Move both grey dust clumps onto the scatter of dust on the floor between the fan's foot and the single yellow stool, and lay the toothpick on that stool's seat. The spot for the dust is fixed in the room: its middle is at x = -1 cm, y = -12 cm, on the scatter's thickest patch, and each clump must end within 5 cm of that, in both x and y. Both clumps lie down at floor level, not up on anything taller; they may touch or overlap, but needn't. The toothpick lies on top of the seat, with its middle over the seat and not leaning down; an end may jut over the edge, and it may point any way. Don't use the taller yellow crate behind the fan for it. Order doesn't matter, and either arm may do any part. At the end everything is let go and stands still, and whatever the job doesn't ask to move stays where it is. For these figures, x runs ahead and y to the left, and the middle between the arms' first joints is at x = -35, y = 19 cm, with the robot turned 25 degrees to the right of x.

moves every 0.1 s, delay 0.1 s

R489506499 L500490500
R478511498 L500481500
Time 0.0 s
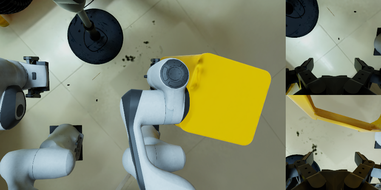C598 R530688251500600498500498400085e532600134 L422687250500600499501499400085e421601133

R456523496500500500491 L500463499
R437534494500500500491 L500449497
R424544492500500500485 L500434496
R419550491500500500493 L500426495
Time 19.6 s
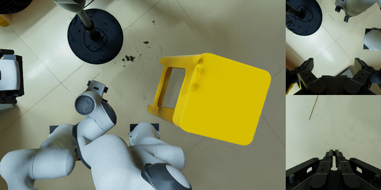C598 R466746225498600499593501463006e515594176 L422649250500600499501499400085e421601133

R509499499
R508498499
R505497500
R503497501
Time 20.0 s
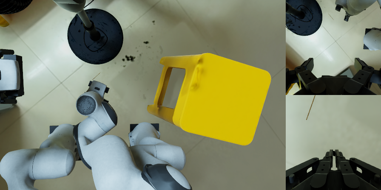C598 R467747225499600498593500463006e515594175 L422649250500600499501499400085e421601133

R501497501
hold
hold
hold
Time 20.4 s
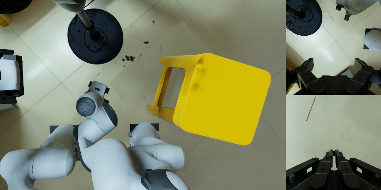C598 R468746225500600500593500464006e515594173 L422649250500600499501499400085e421601133

R500502499
R499502499
R499502499
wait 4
R506501508500502500494
R512501517
R526500533500505500494
R537499548500506500494
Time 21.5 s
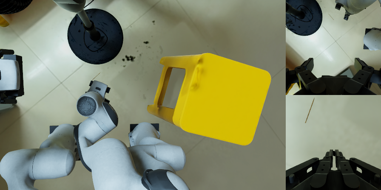C598 R469746226500600500593500462006e515594173 L422649250500600499501499400085e421601133

R547498560499507500494
R550498566499508501494
R549498569498509502494
R546499569498509502494
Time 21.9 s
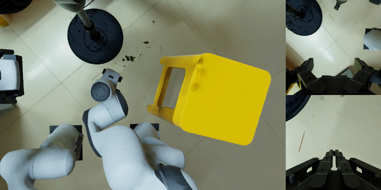C598 R482745240502600502590499456006e517594176 L422649250500600499501499400085e421601133

R544500569497508502494
R544502569497508502494
R538511562497507502494
R533520556498507502494
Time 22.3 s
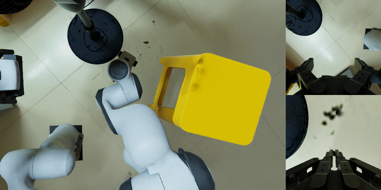C598 R498743259502600502585500448006e523595187 L422649250500600499501499400085e421601133

R521528541498505502494
R512533530498504502494
R503529520498502502494
R498522514
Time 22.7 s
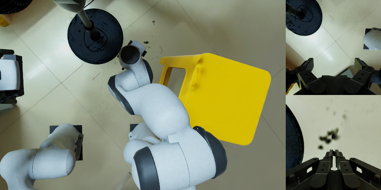C598 R508748271501600500582499443006e532599201 L422649250500600499501499400085e421601133

R495514511
R495509510
R496505510
R498504510
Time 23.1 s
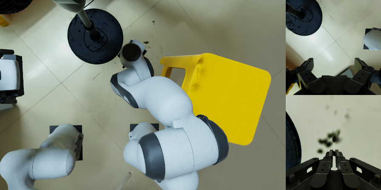C598 R508754272500600498582499443006e535602208 L422649250500600499501499400085e421601133

R499504510
R499504510
R499504510502500500520
R498504510502500500520
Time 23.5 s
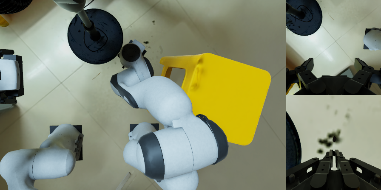C598 R508754272500600498582499443006e535602208 L422649250500600499501499400085e421601133

R498503510502501500520
R498503508501501500510
R499503506
R499502503
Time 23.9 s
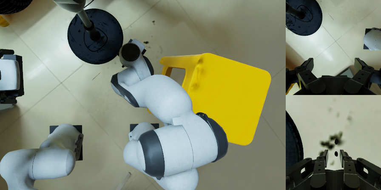C598 R507754274500600500582500443026e535603209 L422649250500600499501499400085e421601133

hold
hold
R501498499
R501498499
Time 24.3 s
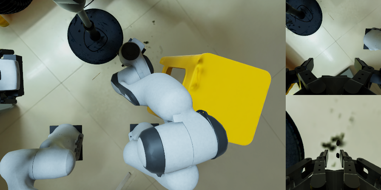C598 R507755275500600500582500442026e535604211 L422649250500600499501499400085e421601133

R501498499
R501498499
R501498499
R501498499
R501498499
R501498499
R501498499
R501498499
R501498499
R501498499
R501498499
R501498499
R500499498
R500500498
R500500497
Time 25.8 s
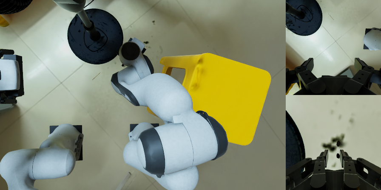C598 R507755275500600500582500442026e535603210 L422649250500600499501499400085e421601133

R500501497
R496489496
R492478495
R475468487500502500500
R461462479500504500500
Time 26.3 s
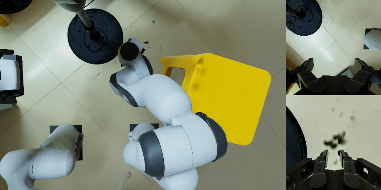C598 R505753274500600500581500442026e534602208 L422649250500600499501499400085e421601133

R445470469500507499500
R435481462500509499500
R429492459500511499493
R424499458499512500493
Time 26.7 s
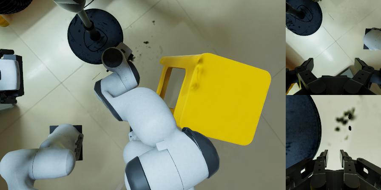C598 R489744267500600501577501437026e527598198 L422649250500600499501499400085e421601133

R432510465498511501492
R441520472498509501500
R458529483498506501500
R469536492497504502500
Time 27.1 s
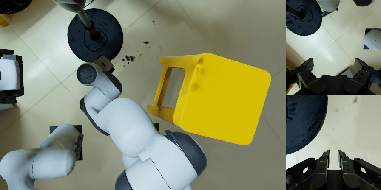C598 R469745254502600503571501429018e521598197 L422649250500600499501499400085e421601133

R480534501496502503500
R486529506496501503500
R489522509497501503500
R489516510498501503500
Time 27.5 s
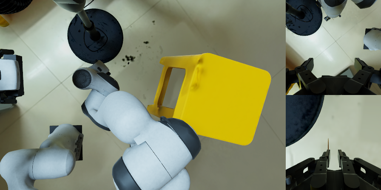C598 R466752251502600501570500428018e520601203 L422649250500600499501499400085e421601133

R489513509
R489511508
R490511507
R490511507
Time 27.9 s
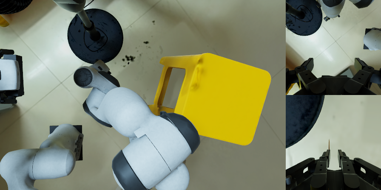C598 R466754251501600501569500428018e519602206 L422649250500600499501499400085e421601133

R490511507
R491511507
R491511507
R491511507
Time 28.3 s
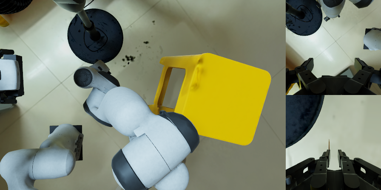C598 R466754251501600501569500428018e519603207 L422649250500600499501499400085e421601133

R490510507
R490510507
R490509507
R490509507
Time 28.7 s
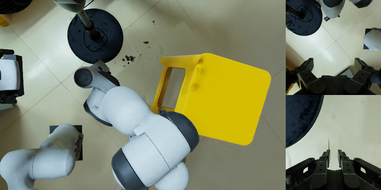C598 R465755251501600501569500428018e519603207 L422649250500600499501499400085e421601133

R491509506
R494508504
R497505501
R499502500
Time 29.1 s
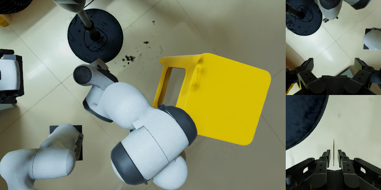C598 R463756253500600500569500428018e519605210 L422649250500600499501499400085e421601133

R499502500
R499502500
R500500500
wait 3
R500501500
hold
R500502500
R500503500
R500504500
R500504500
R500505500
R500505500
R500505500500500500482
R500505500500500500482
R500505500500500500482
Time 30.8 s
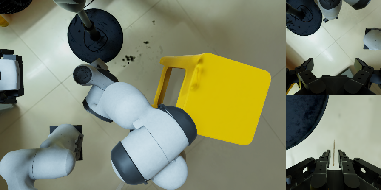C598 R463756253500600500569500428017e519605210 L422649250500600499501499400085e421601133

R501504498
R502501497e500499499
R502501497
R502501497
R502501497
R502501497
R502501497
R502501497
R502495497
R502490497
R507481496
R511472495
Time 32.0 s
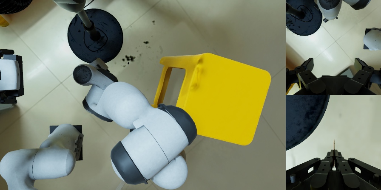C598 R463756253499600500569501427002e519605210 L422649250500600499501499400085e421601133

R522467495
R534465493502499497498
R536472491503498496498
R533480489503498495498
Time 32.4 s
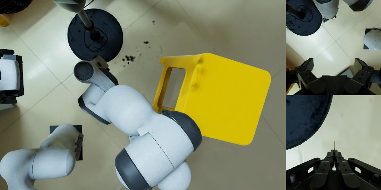C598 R463750255495600498568502427002e521602207 L422649250500600499501499400085e421601133

R526488488502498495498
R520492488501499495498
R517493489501499496498
R516493490501499496498
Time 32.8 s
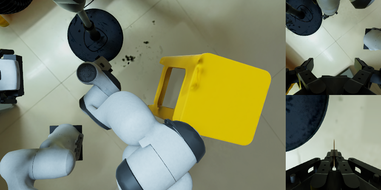C598 R466748254497600500568502427002e522600202 L422649250500600499501499400085e421601133

R515492493502499497498
R512491497503499497498
R508491502503499498498
R503493504
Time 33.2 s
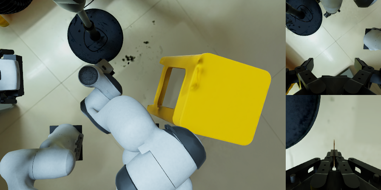C598 R469748251499600498569500428002e522599199 L422649250500600499501499400085e421601133

R499496504
R497500503
R497503501
R497503500
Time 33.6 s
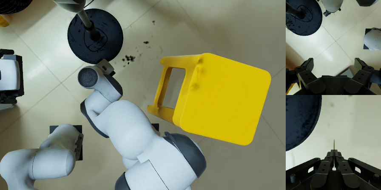C598 R471745252501600502569501428002e521597195 L422649250500600499501499400085e421601133

R497503500
R497503500
R497503500
R497503500
R497503500
R497503501
R497502502
R497500503
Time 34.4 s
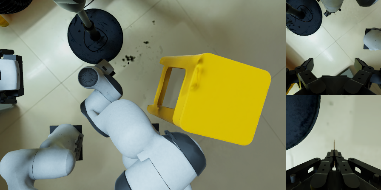C598 R471746251501600500569500428002e521597196 L422649250500600499501499400085e421601133

R498499504
R499499503
R500500502
hold
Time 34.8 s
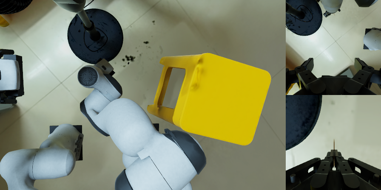C598 R470746252500600500569500428002e521598196 L422649250500600499501499400085e421601133

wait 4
R505489499
R511478498
R523456496
R536436494502500497498
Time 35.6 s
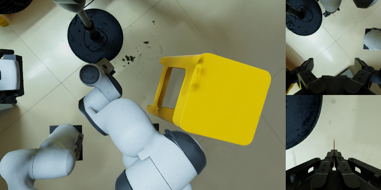C598 R469746252497600499569501428002e521598196 L422649250500600499501499400085e421601133

R548419491504500495498
R554409487506500493498
R555406483507501494498
R553408480506501496498
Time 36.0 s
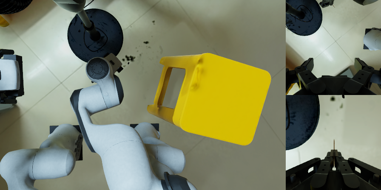C598 R479725253497600496570499428002e518594169 L422649250500600499501499400085e421601133

R549412478505501497498
R547416478503501499498
R545419478
R544418481
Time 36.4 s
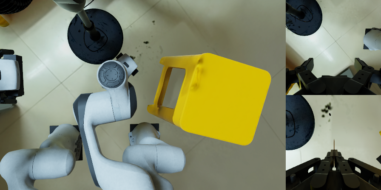C598 R494699250499600499569500428002e520599141 L422649250500600499501499400085e421601133

R542417483
R542416484
R542416484
R543417484
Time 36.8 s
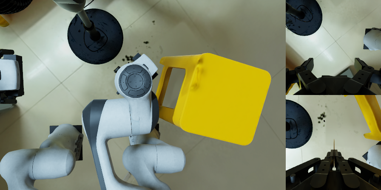C598 R506676247498600500570501428002e522604129 L422649250500600499501499400085e421601133

R543417484
R543417484
R544417484
R545418484
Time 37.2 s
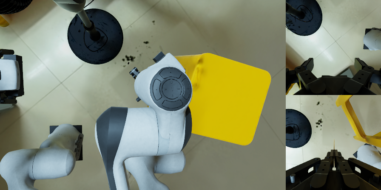C598 R519652245498600501570502428002e524605127 L422649250500600499501499400085e421601133

R552425483
R559431484
R570449484498501498498
R577463484497501498498
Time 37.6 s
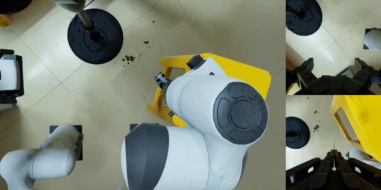C598 R535630241499600503570503428002e526604128 L422649250500600499501499400085e421601133

R582481483497501499498
R584494481497501499498
R576507480497501499498
R567516480497501499498
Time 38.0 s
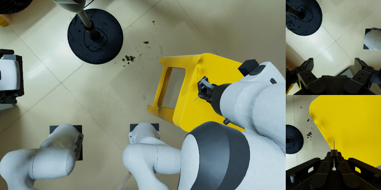C598 R560625238499600502570502428002e529602131 L422649250500600499501499400085e421601133

R546522485
R529526489
R512524492
R503520493
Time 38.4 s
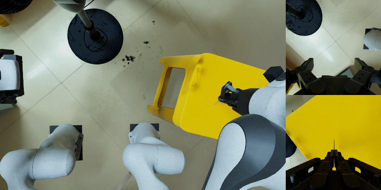C598 R575629235498600500569502428002e531601133 L422649250500600499501499400085e421601133

R499515492
R499511491
R499508491
R499506490
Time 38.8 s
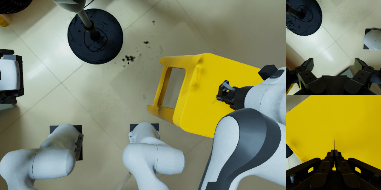C598 R576634236498600499569501428002e531601132 L422649250500600499501499400085e421601133

R499504490
R499503490
R498503490
R498503490
R498502490
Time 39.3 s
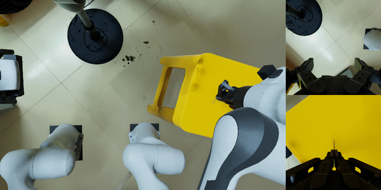C598 R577635236498600499569500428002e531601132 L422649250500600499501499400085e421601133

R497501492
R497500495
R498500498
hold
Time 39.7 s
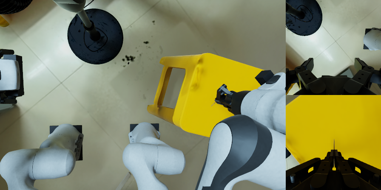C598 R576636233500600500569500428002e530603129 L422649250500600499501499400085e421601133

R501500502
R501500503
R501500502
R501500502
R501500502
R501500502
R501500502
R501500502
R501499502
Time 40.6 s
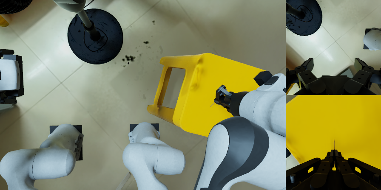C598 R576636233500600500569500428002e530604128 L422649250500600499501499400085e421601133

R501498502
R501498501
R501497501
R501497500
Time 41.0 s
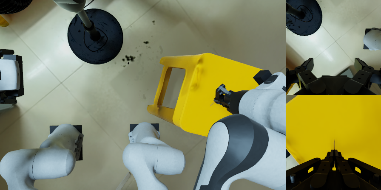C598 R576637233500600500569500428002e530603129 L422649250500600499501499400085e421601133

R501497500501500500520
R501498500500500500520
R500499500500500500520
R500500500500500500509
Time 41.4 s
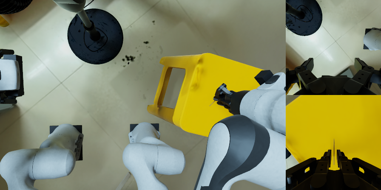C598 R576636233500600500569500428013e530603129 L422649250500600499501499400085e421601133

hold
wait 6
R500494499500500500506
R500489499500500500506
R500478499500500500517
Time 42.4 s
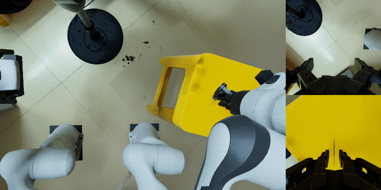C598 R576635234500600500569500428025e530603129 L422649250500600499501499400085e421601133

R499469499499500501512
R498461499499499501526
R497455501499499501516
R495456503499498501525
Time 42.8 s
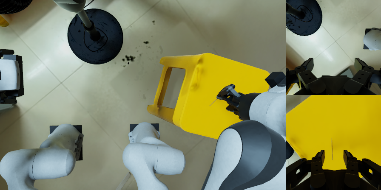C598 R577628233501600501568500426046e530602131 L422649250500600499501499400085e421601133

R494458504499498501514
R493466504499497502515
R493473504499497502506
R493483503499497503505
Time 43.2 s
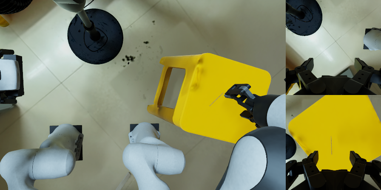C598 R578616233502600501567499426067e531600135 L422649250500600499501499400085e421601133

R492490502499496503500
R492495502499496503500
R491497501500496503500
R491497501500496503500
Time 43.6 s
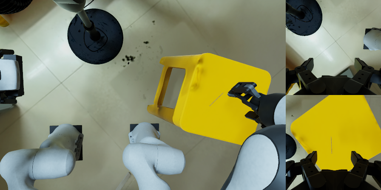C598 R578614233502600500567498425070e531599138 L422649250500600499501499400085e421601133

R491497500500496503500
R492497500501497502500
R495498500
R498499500
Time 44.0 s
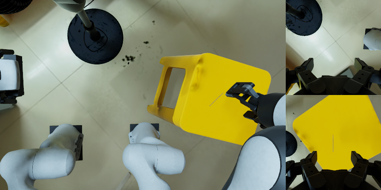C598 R576613233501600500569499427070e532599138 L422649250500600499501499400085e421601133

hold
hold
hold
hold
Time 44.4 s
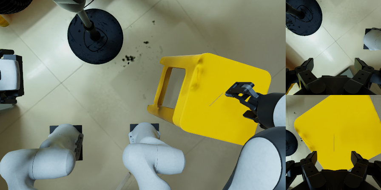C598 R576613234500600500569500428070e532599138 L422649250500600499501499400085e421601133

hold
hold
hold
hold
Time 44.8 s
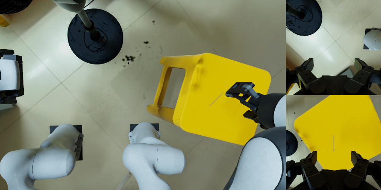C598 R576613234500600500569500428070e532599138 L422649250500600499501499400085e421601133

hold
hold
hold
hold
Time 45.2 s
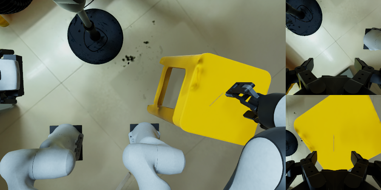C598 R576613234500600500569500428070e532599138 L422649250500600499501499400085e421601133

hold
